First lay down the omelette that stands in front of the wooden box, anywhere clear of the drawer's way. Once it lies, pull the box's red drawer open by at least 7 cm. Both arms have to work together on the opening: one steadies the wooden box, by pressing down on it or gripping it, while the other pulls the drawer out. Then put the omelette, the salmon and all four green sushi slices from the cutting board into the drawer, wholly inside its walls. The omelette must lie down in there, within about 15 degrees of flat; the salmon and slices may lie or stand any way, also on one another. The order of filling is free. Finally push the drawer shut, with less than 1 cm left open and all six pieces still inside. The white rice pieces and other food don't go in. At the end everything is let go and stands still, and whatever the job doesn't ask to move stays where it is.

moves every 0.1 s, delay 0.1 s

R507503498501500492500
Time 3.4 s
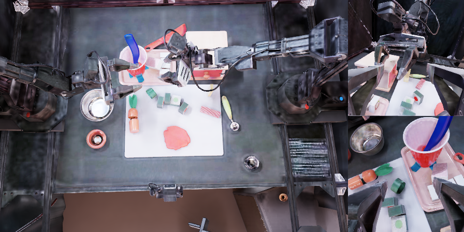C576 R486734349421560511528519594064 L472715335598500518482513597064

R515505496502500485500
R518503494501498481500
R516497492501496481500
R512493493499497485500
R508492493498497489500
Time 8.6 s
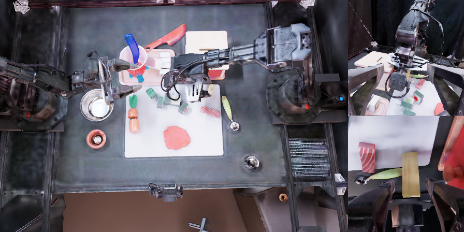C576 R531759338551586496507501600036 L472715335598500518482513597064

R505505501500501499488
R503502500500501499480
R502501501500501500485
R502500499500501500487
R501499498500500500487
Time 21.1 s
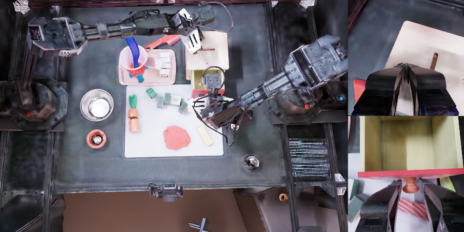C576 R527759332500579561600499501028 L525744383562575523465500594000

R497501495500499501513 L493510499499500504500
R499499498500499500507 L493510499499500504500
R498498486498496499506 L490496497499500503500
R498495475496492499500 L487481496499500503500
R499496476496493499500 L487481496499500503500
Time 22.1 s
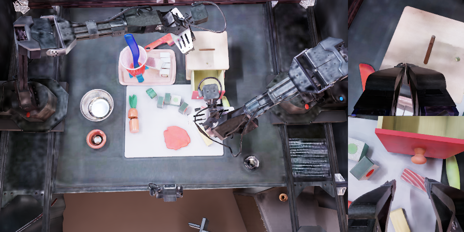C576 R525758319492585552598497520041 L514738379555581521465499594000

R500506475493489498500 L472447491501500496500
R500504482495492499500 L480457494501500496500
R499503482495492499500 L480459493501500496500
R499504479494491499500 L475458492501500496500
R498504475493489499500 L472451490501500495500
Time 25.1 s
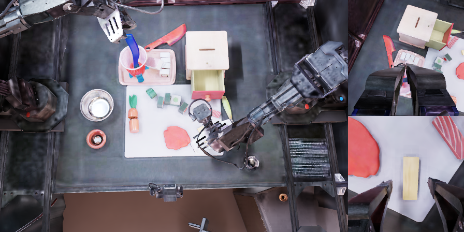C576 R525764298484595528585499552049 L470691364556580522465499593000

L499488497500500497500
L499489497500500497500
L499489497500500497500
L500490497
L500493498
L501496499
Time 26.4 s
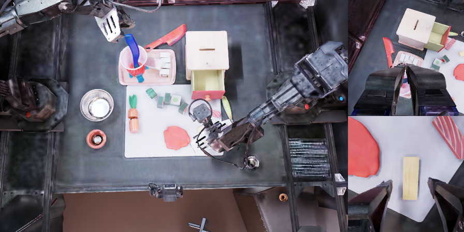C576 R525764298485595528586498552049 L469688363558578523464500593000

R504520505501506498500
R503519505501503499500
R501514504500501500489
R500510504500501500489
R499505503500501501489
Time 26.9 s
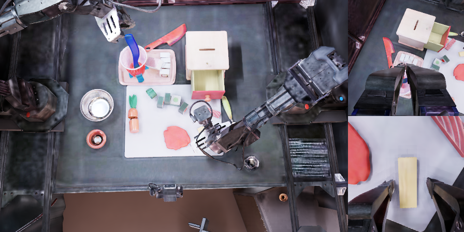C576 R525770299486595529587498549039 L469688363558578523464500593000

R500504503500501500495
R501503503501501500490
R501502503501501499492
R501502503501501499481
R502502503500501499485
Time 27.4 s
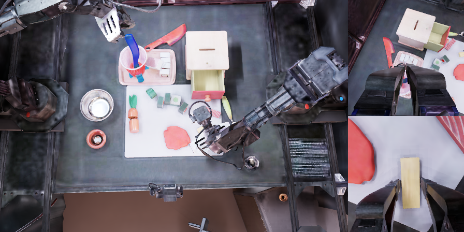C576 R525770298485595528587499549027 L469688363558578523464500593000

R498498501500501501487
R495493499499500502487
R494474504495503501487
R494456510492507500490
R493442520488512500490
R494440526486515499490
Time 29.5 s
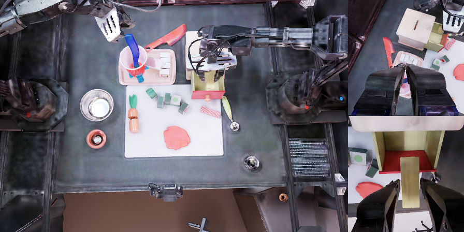C576 R527737340507599485600494503026 L469688363558578523464500593000

R498500507497502500490
R498503503498502500490
R499505502498502500490
R500506501
R502508501498502499490
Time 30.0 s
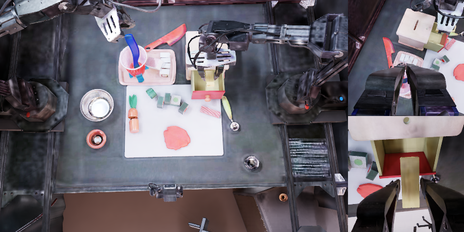C576 R527738341508598481600492501026 L469688363558578523464500593000

R502507501
R501504501
R501502502
R501502502
R500501502
R500501502
hold
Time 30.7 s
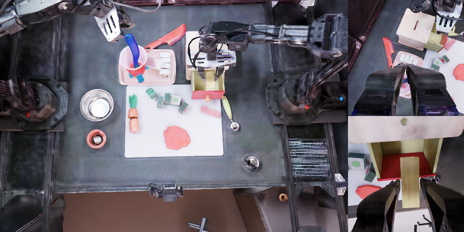C576 R528739341508598480600492500026 L469688363558578523464500593000

hold
hold
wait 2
R504514501502500498490
R509529501504499496490
R507525501503499496490
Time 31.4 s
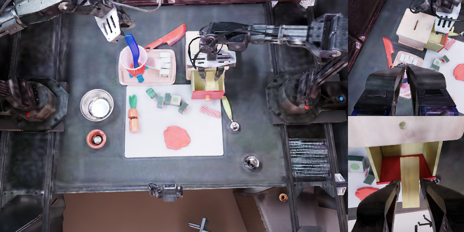C576 R529744342510598482599490500026 L469688363558578523464500593000

R506526502505499497490
R505529504508499498490
R505533504513498497490
R505533505516497496490
R504532504518496496490
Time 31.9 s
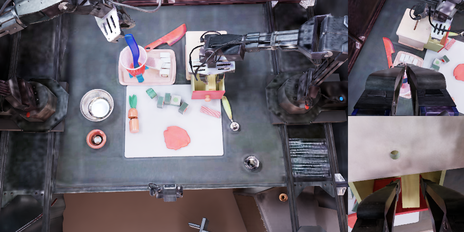C576 R532757345514599496599486499026 L469688363558578523464500593000

R504530505520496496490
R502523506519496497505
R501517505517495498500
R501510505511496498514
R502506504506497499507
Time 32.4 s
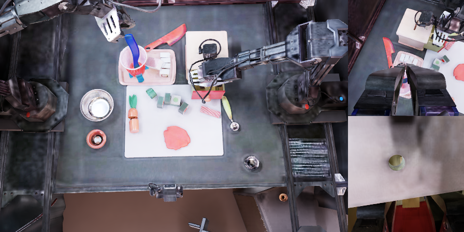C576 R533767347517596522598482501033 L469688363558578523464500593000

R499499503502499501500
R494494502501500503500
R490479496501498503500
R485463489501496504500
R485454487502491505500
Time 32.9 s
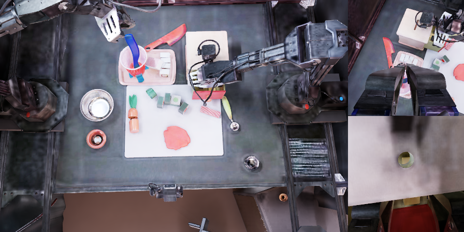C576 R532763347516596523598483502034 L469688363558578523464500593000

R488454486502487505500
R493457489502482505500
R497459492503479504500
R499462492503478504505
R501464491503478504505
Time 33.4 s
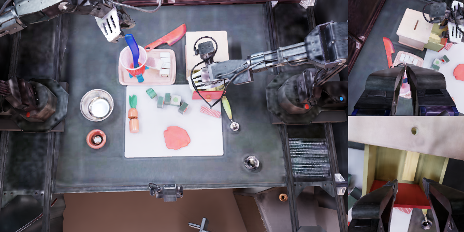C576 R530747342506596528595486529035 L469688363558578523464500593000

R501471485503478505505
R503477480503478505500
R504486473503477504500
R504492469503477505500
R505501470503477504500
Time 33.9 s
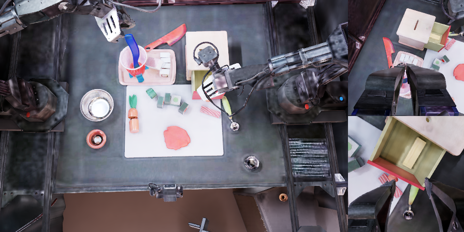C576 R532740333491595530581489558040 L469688363558578523464500593000

R504506473503477504500
R503515480503477504506
R503522485503477504506
R502528487503477504505
R501529487503478503500
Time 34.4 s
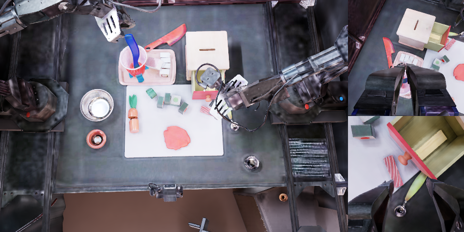C576 R535748325477593527557490582046 L469688363558578523464500593000

R500520491502485502500
R500519493501489502500
R500519495501491502500
R501520494501491501500
R502517494501493501500
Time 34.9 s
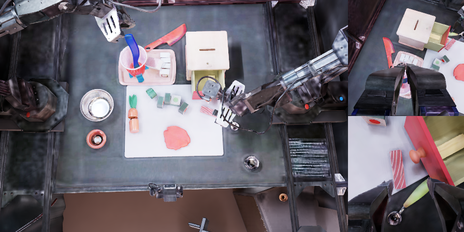C576 R535757323469592524541490591047 L469688363558578523464500593000

R501511496501496501500
R498508496500497501500
R497508496500497501500
R496508495500497502500
R496508495500497502500
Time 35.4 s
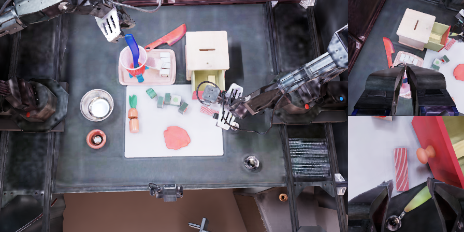C576 R535761321467592522537491592047 L469688363558578523464500593000

R496507495499497502500
R496507495499497502500
R498505497
R499503498
hold
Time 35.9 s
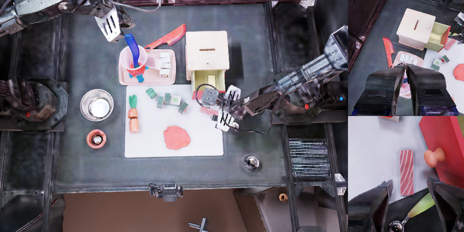C576 R533763320464591520534493594047 L469688363558578523464500593000

hold
hold
hold
hold
hold
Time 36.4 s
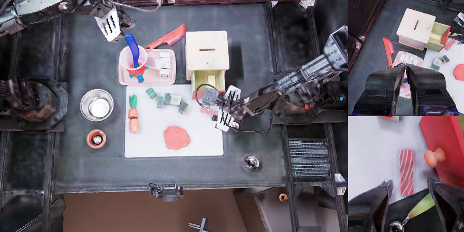C576 R533763320464591520535493594047 L469688363558578523464500593000

hold
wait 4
R501508502501501499500
R502515505501502498500
R500518505
R498518504
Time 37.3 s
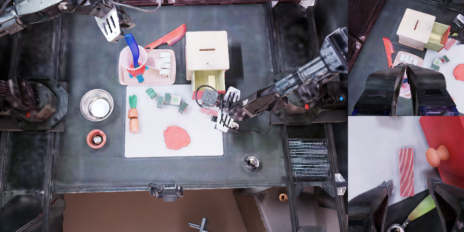C576 R534767320465591521535492593047 L469688363558578523464500593000

R497513504500501500489
R497509504500500500489
R498505502500500500490
R500503503500500500495
R500502503500501500490
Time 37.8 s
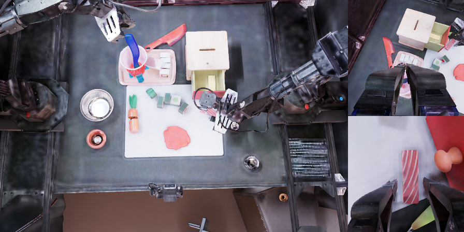C576 R532770320464591520534493594033 L469688363558578523464500593000

R500502503500501500492
R500501504501501499482
R501501504501501499485
R499498501500500500489
R496494499500499501490
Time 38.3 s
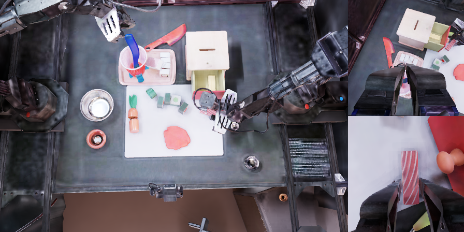C576 R532770319463591520534493594022 L469688363558578523464500593000

R501481490499499502490
R507469482498500502490
R508463482496505502490
R506463489495510500490
R501463497492516499490
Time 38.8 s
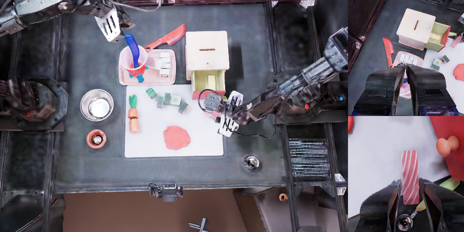C576 R536761315465592519538495592022 L469688363558578523464500593000

R497463501491519499490
R494461502489521500490
R493461502489522500490
R494461501489521500490
R495461500489521500490
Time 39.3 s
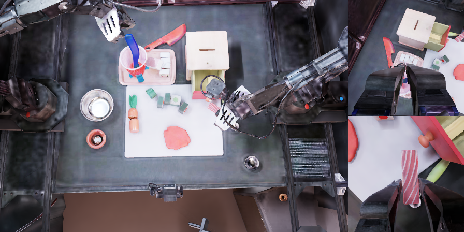C576 R536747315474595516564504577022 L469688363558578523464500593000

R495466506489521499490
R493471511489522499490
R491481519490522498490
R489489524490521497490
R487493529490520497490
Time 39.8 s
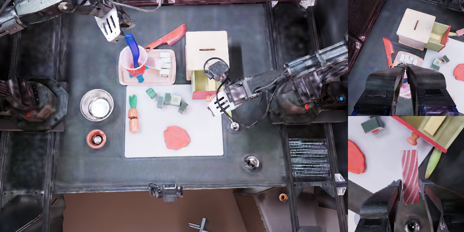C576 R534738322485599508587509548022 L469688363558578523464500593000

R484495530490520498490
R484495530491520499490
R485496528491518499490
R489495519494512500490
R489494516495510500490
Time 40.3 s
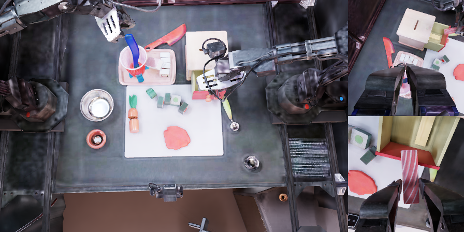C576 R530739332491600500597509523022 L469688363558578523464500593000

R489493514495509501490
R489493515496509501490
R490493514497508501490
R491494511497507502490
R492494509498506502490
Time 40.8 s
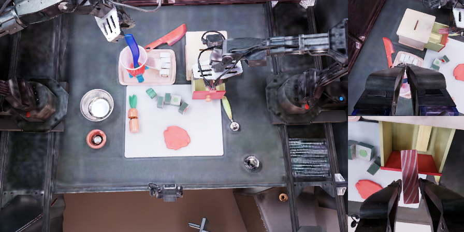C576 R528738336492600495599508511022 L469688363558578523464500593000

R493496509497506501490
R494498509496507499490
R496500510495508498490
R495498507497506500490
R495496505498503501490
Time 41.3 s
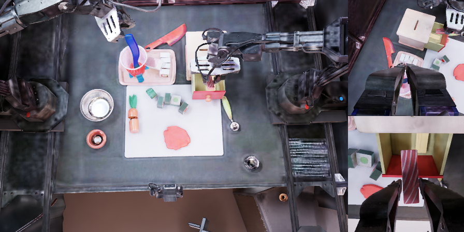C576 R527740339495599491600505503022 L469688363558578523464500593000

R495494503
R495494503
R495494504
R495494504
R496496503
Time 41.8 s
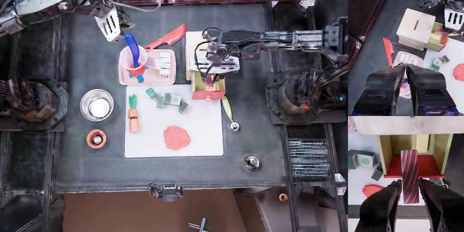C576 R526739339494599490600506501022 L469688363558578523464500593000

R498497501
hold
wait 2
R503514505501500499490
R505528509502500498490
R507531508502501497490
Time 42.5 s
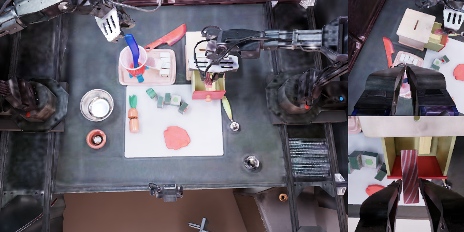C576 R525741341493599491600507501022 L469688363558578523464500593000

R507534508502501497490
R505536510503500498490
R504540508505500499490
R504540504507501499490
R504537499512502501490
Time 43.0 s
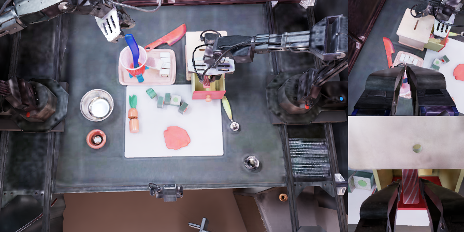C576 R526755345493600498600507500022 L469688363558578523464500593000

R504534495516502502490
R502526496517500503508
R502520499516498503500
R504514501511497501514
R505511501506497499509
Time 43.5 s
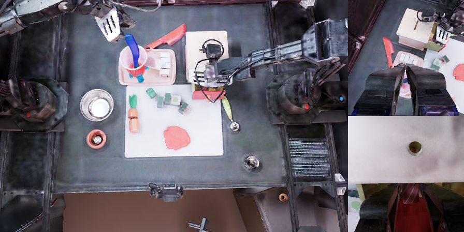C576 R524764345487597520599514499027 L469688363558578523464500593000

R504505501502498499500
R500499500501498501500
R499482495502496502500
R499466489503493502500
R498456487506487501500
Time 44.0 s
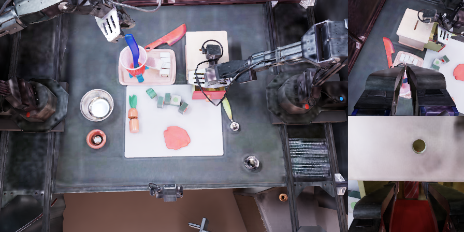C576 R524759344484596523599515506031 L469688363558578523464500593000

R497455486508484500500
R496456489509482499507
R496456490510480499507
R492464486511480498508
R489472481511481498505
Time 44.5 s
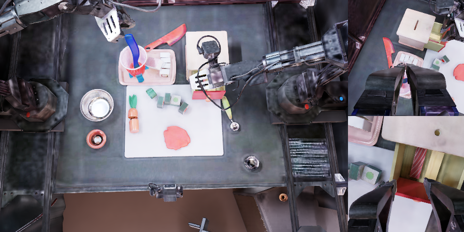C576 R522742340479593529594511532039 L469688363558578523464500593000

R485485473511480497506
R481494469511480497500
R481505469511480496505
R483512472512480496500
R487523479512481496506
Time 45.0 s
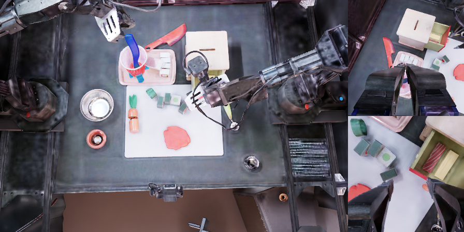C576 R515741328474589537580499560048 L469688363558578523464500593000

R491530484511482497505
R496524490508487498500
R499524494506490497500
R499523496506491497500
R499522496506492498500
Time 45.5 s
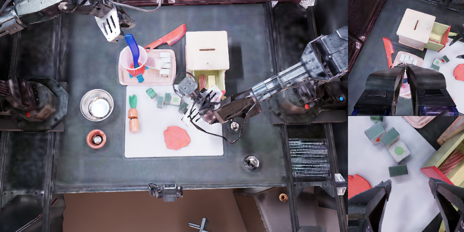C576 R511750323468585541567490573052 L469688363558578523464500593000

R500519496505493498500
R502514497503495499500
R501511499502496500500
R499510499502496500500
R498509500502496500500
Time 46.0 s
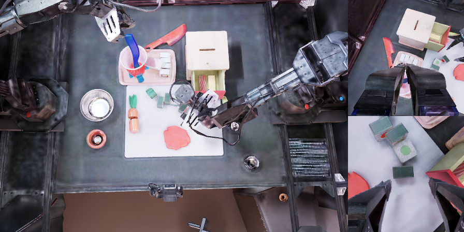C576 R509755322465584542561486578052 L469688363558578523464500593000

R498509499502496500500
R498509500502496500500
R498508500502497500500
R502506501
R503504500
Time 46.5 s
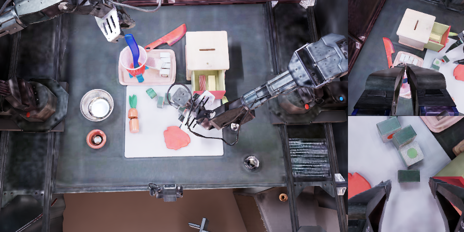C576 R507757322463583542557485581052 L469688363558578523464500593000

R504503501
R504503501
R504503501
R503502500
R502501500
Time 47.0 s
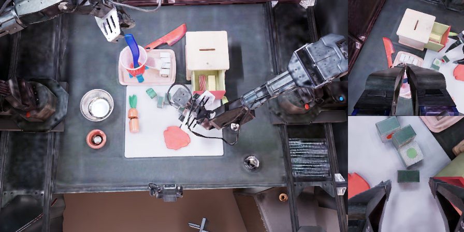C576 R507758322463583542557485581052 L469688363558578523464500593000

hold
hold
hold
hold
R500507502500501500500
R500515505500502499500
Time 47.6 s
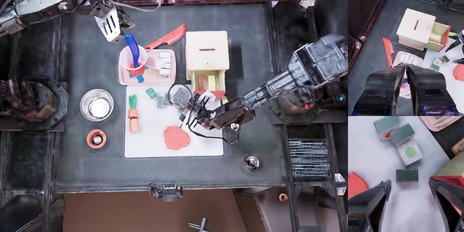C576 R508758322463583542558485580052 L469688363558578523464500593000

R499522506
R497523508
R497518508
R498512506
R499506504500500500486
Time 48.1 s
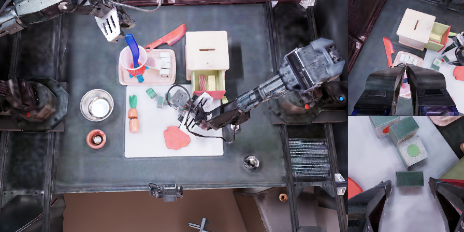C576 R507766324464583542558484580052 L469688363558578523464500593000

R499503502500500500486
R499500501500500500478
R499499502500500500485
R496494499500500501488
R493489496499499503488
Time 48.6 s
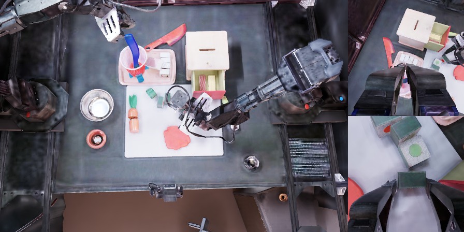C576 R506767323463583542557485580037 L469688363558578523464500593000

R496476494498503504488
R498462491498507505490
R498452493497513506490
R499450497497517506490
R500450501497520505490
R501450502497521505490
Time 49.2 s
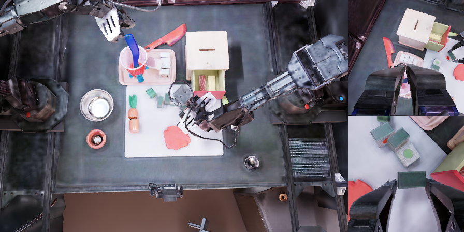C576 R507751322468582547573489568037 L469688363558578523464500593000

R502450504496521505490
R503451507497522505490
R510460513497522505490
R517469519498522504490
R524483524498522503490
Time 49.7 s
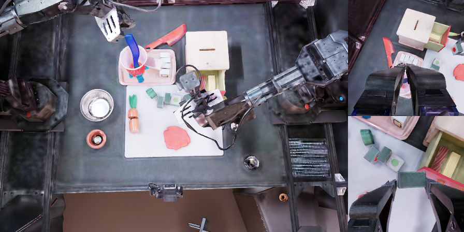C576 R512736326481582554591494541037 L469688363558578523464500593000

R526494525499520502490
R523500521499515501490
R521504518499513501490
R518504516499512502490
R517504516499511501490
